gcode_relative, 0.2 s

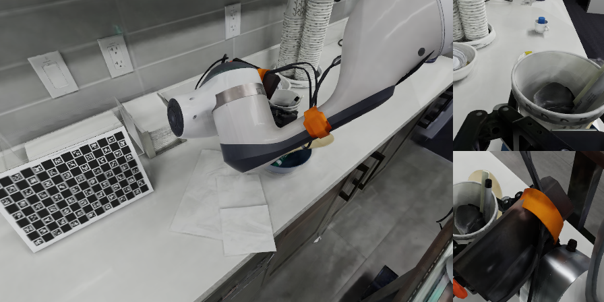R 566 138 185, 3 -92 -39, -100 -6 6, 81. Camera 233 584 587, 55 -41 -73, -61 -79 -1

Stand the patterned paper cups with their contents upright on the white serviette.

G91 G1 X-0.7 Y2.9 Z0.2 A0.0 B0.0 C0.4 S80.8
